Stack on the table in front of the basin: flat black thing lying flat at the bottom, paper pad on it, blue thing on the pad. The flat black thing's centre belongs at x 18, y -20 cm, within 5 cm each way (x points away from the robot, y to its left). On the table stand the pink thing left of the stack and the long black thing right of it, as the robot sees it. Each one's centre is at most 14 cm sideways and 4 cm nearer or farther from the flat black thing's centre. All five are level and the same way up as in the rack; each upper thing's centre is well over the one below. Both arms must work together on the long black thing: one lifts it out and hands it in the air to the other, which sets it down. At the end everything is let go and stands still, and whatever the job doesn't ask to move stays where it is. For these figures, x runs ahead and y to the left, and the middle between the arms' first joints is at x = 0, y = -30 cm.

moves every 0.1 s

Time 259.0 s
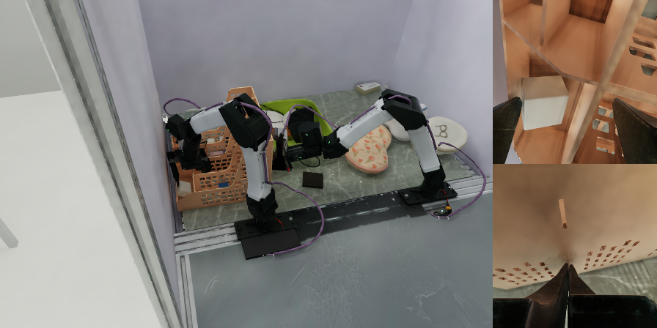C542 R513713478405532503503499600000 L443722470477597511590517540090

L498496500
L498495500
L498494500
L499492500
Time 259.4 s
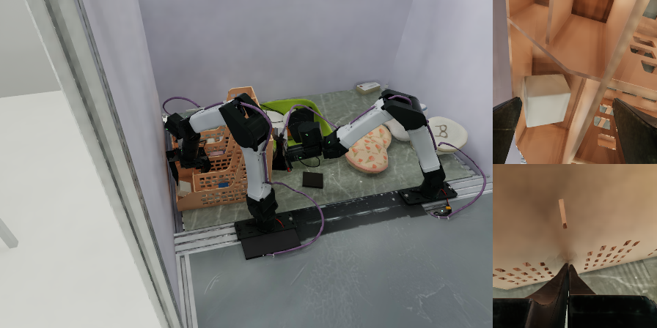C542 R513713478405532503503499600000 L443721470477597511590516541090

L499491500
L500491499
L501489500
L501488500
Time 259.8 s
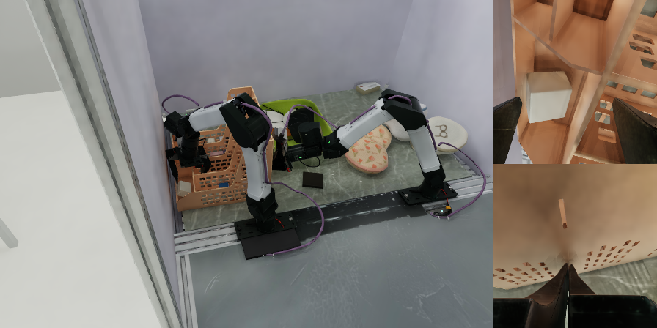C542 R513713478405532503503499600000 L443719470478597511590516540090

L501487500
L501489500
L501491500
L500492501
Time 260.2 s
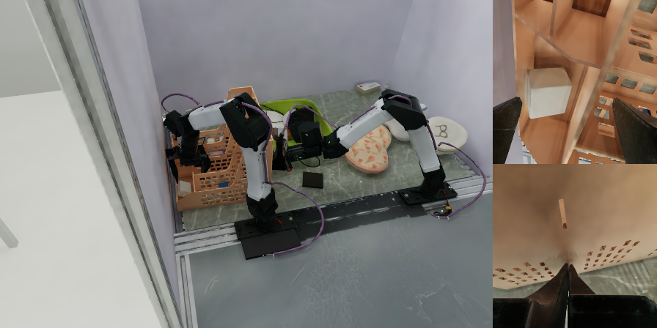C542 R513713478405532503503499600000 L443719470479597510590515540090

L500492501502500503500
L499491502502500503500
L499492502502500503500
L500494501
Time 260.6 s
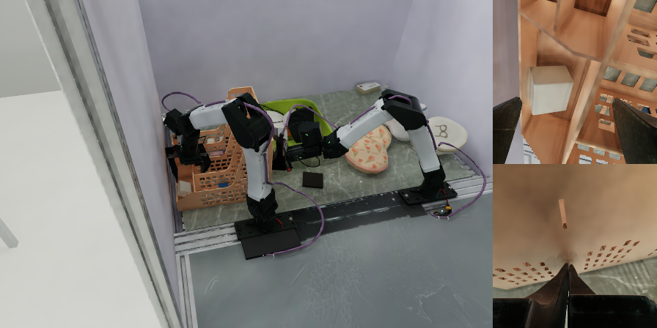C542 R513713478405532503503499600000 L443717470477597511590516541090

L500498501
hold
L500502500
L500502499
L500502499
L500502499
L500502499
L500502499
L500502499
L500502499
L502496501
L504491502
L507477503498502500500
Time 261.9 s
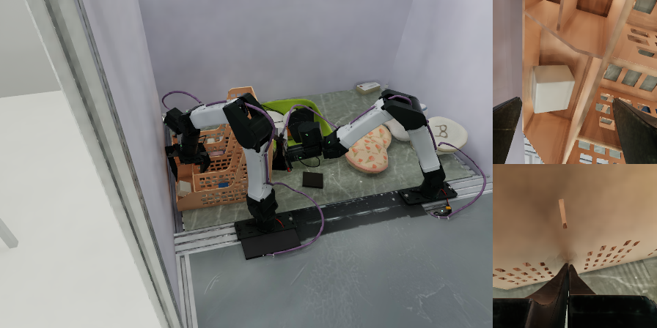C542 R513713478405532503503499600000 L443716470476596512590517541090

L510464505498504499500
L510461505496514498492
L509465502495523496492
L510479495491531493486
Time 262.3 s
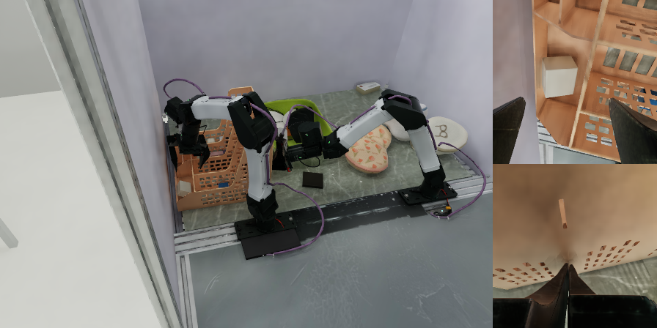C542 R513713478405532503503499600000 L443706472477597512594519530082

L512489493488537491492
L510493494488539490488
L509496494488541490493
L505500493487540489490
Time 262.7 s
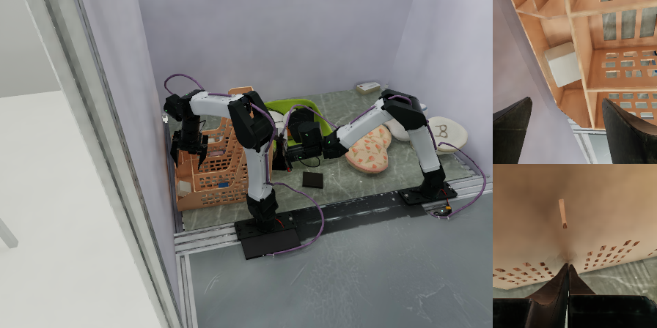C542 R513713478405532503503499600000 L444703470485598508599515496068

L502501490487540489494
L500502490487540489493
L500503490487540489500
L498504490487540489500
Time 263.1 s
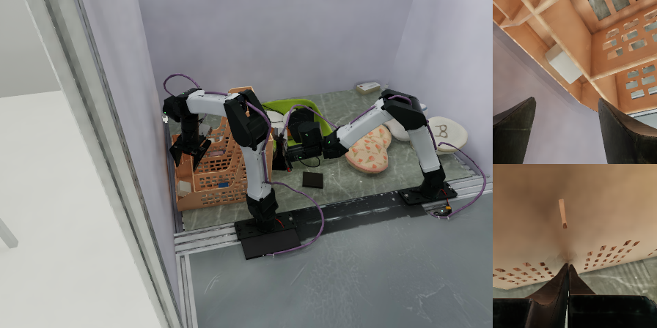C542 R513713478405532503503499600000 L444703468493600502591507460061

L496505488487540489500
L494506487486540490500
L493506486486540490500
L492506486486540490500
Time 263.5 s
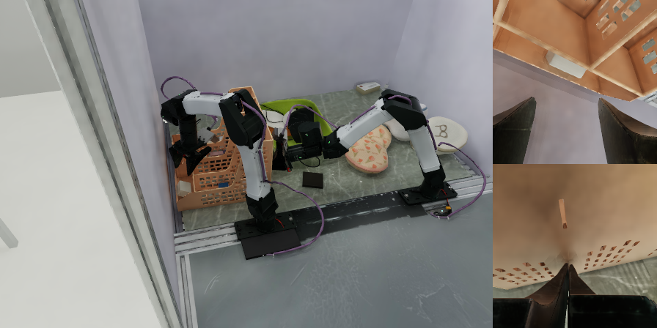C542 R513713478405532503503499600000 L441705466498600493572496430061

L491506486486539490500
L493505487488533491500
L496504489489527491500
L500502491492518493500
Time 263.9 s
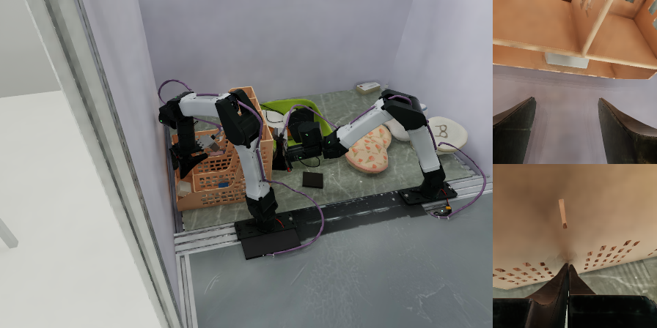C542 R513713478405532503503499600000 L438707464499599485548487413061

L502501492493511494500
L503501493495506494500
L504501493495504494500
L504501493496502494500
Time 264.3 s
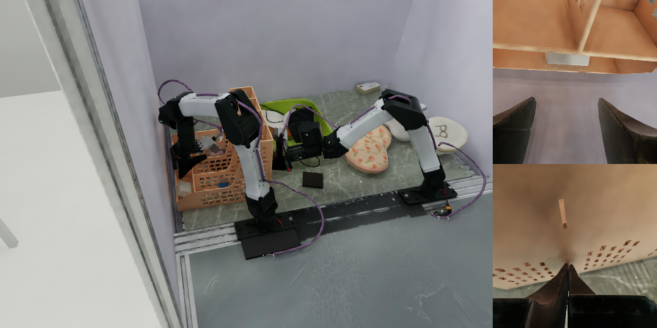C542 R513713478405532503503499600000 L438706464499599484543486411061

L504501493496502495500
L504501493496501495500
L504501495497501497500
L503500497
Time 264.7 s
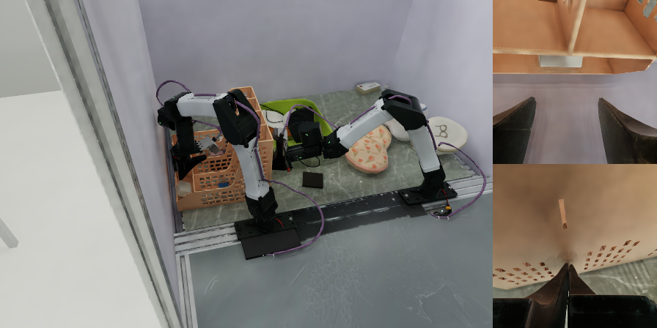C542 R513713478405532503503499600000 L439707462503598481541481411061

L502500499
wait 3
L501502502
L503504504500501500500
L504510504
L504515503
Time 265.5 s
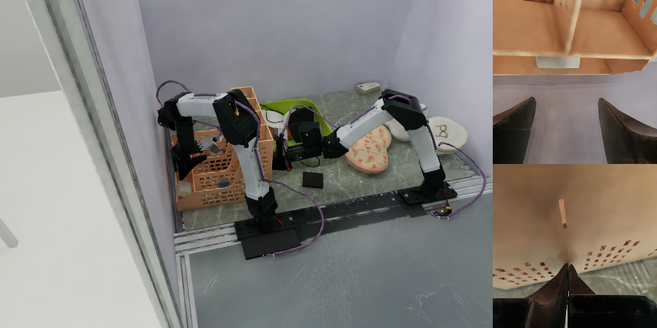C542 R513713478405532503503499600000 L439707462504598480540480411061

L504520503
L503521504
L501520506
L500516506
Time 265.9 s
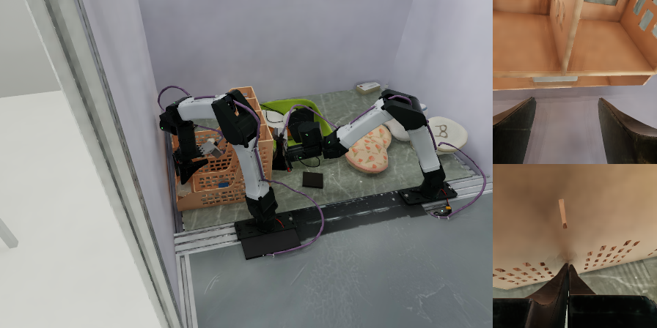C542 R513713478405532503503499600000 L440711461504598479540479411061

L499514505
L498514503
L498515502
L499514501
